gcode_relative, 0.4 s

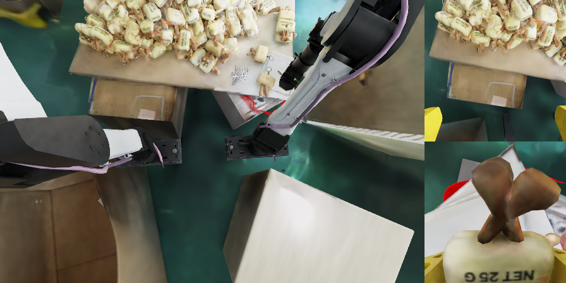R 273 -360 66, -3 2 -100, -77 63 4, 72. L 279 233 439, 45 2 -89, 2 -100 -1, 94. Camera -65 -4 736, 15 -4 -99, -7 -100 3

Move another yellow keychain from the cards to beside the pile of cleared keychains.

T1 G91 G1 X1.0 Y-0.5 Z0.4 A-0.1 B-0.1 C0.0 S61.0
T2 G91 G1 X0.0 Y0.0 Z0.0 A0.0 B0.0 C0.0 S94.4
